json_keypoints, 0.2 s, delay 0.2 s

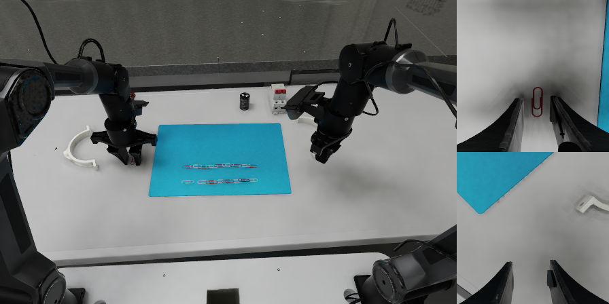R 260 -222 99, -3 0 -100, 75 -66 -2, 26. L 334 211 12, -1 0 -100, -10 -100 1, 23. Camera -148 -5 596, 64 -2 -76, -4 -100 0
{"right": {"points": [264.1, -221.6, 219.3, 243.1, -206.9, 99.9, 277.7, -237.1, 98.9]}, "left": {"points": [335.3, 211.2, 132.4, 331.4, 189.3, 12.5, 335.7, 232.2, 12.3]}}

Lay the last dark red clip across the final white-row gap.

{"right": {"points": [264.0, -221.4, 219.3, 242.6, -206.4, 99.8, 277.7, -237.1, 98.8]}, "left": {"points": [333.0, 212.0, 122.4, 331.3, 201.3, 2.4, 333.4, 221.2, 2.3]}}
